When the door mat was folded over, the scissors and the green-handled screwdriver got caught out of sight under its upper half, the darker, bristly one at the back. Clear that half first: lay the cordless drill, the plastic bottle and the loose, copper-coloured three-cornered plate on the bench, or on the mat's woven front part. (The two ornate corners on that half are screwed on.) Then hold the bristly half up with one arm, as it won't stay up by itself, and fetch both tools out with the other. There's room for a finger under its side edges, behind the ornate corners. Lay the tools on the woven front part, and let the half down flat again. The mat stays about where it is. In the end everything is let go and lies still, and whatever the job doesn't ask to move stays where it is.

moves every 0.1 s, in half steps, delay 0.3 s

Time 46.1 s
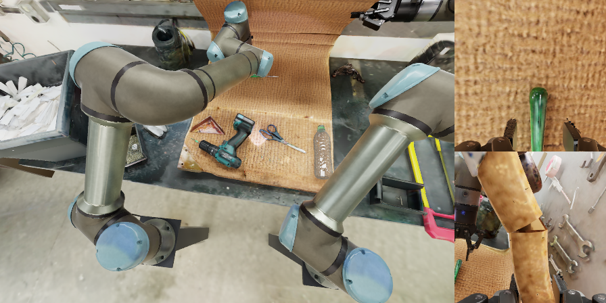C567 R610610436411521541530458586031 L516670429519596519510479597045

L505516503
L503514503
L503514503
L503508503
L501502501500500500460
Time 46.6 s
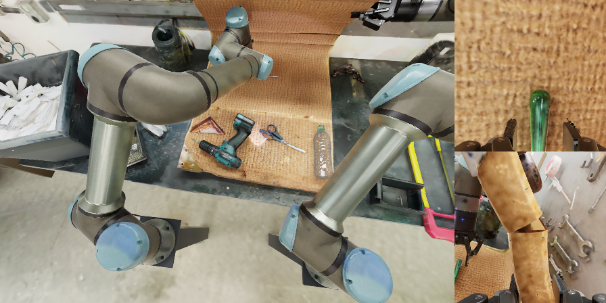C567 R610610436411521541530458586031 L517676430519596519509480597045

L500502500500500500460
L500500500500500500460
L500500500500500500474
L500500500500500500482
L500500500500500500482
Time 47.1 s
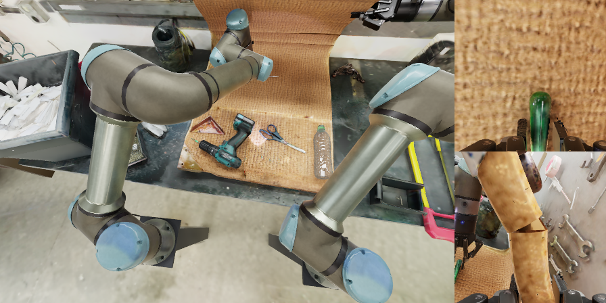C567 R610610436411521541530458586031 L517677431519596519509480597022

L500500500500500500482
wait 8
L500486500
L500474500
L503448479
L505430461
L504448465
L501476486
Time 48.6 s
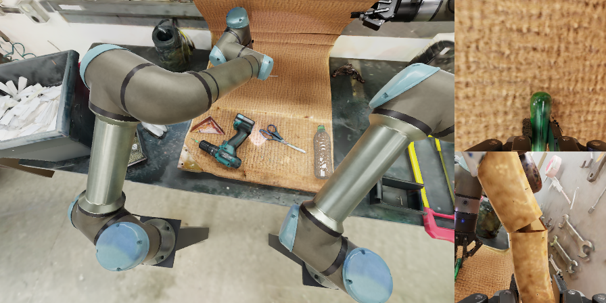C567 R610610436411521541530458586031 L517675430519596518509480598018

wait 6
L505498490
L522498464
L546496422
L564496379
L572496343499500501490
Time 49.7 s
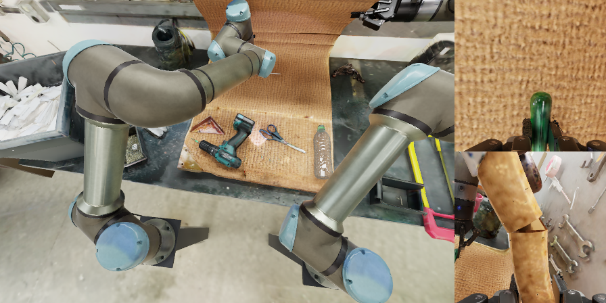C567 R610610436411521541530458586031 L518667425519596519509480598018

L569498313
L559500292
L542502279
L521506276
L499510279
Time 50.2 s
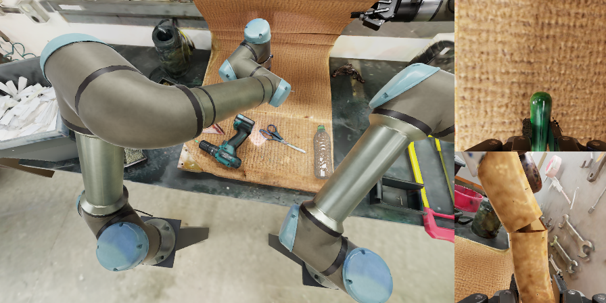C567 R610610436411521541530458586031 L533666388518597518509480598018

L479514292
L463518314
L454518340503502500490
L454518373
L460514407
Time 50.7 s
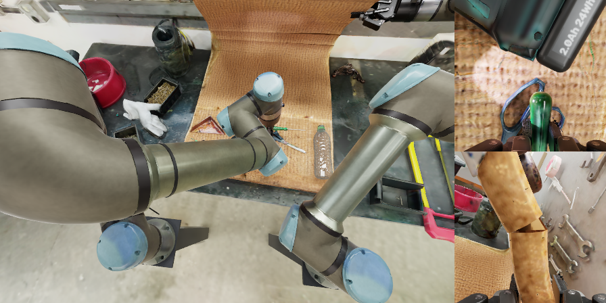C567 R610610436411521541530458586031 L532668339518597518509480598018

L474510446
L487504477
L498502494
hold
hold
